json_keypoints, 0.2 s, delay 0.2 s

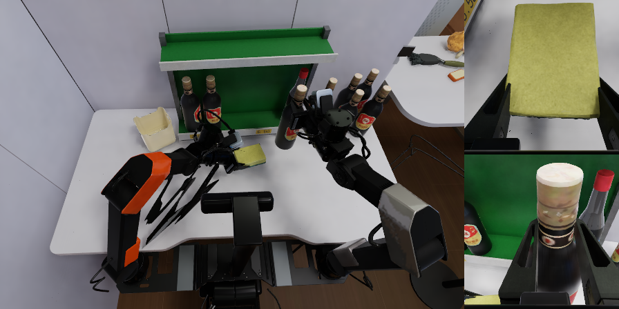R 376 -187 319, 97 23 -11, 23 -97 -3, 28. L 330 -46 90, 27 -80 -54, -95 -31 -1, 63. Camera -131 23 838, 54 -3 -84, -2 -100 2
{"right": {"points": [260.3, -214.3, 332.0, 371.0, -163.6, 319.8, 381.9, -210.4, 318.6]}, "left": {"points": [298.5, 50.4, 154.9, 290.9, -58.6, 90.2, 370.0, -32.6, 90.7]}}

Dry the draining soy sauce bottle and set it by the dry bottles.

{"right": {"points": [252.2, -256.6, 338.9, 369.8, -230.8, 339.8, 372.4, -250.6, 339.0]}, "left": {"points": [273.1, 106.7, 154.3, 286.6, 2.8, 92.0, 327.7, 17.0, 92.3]}}
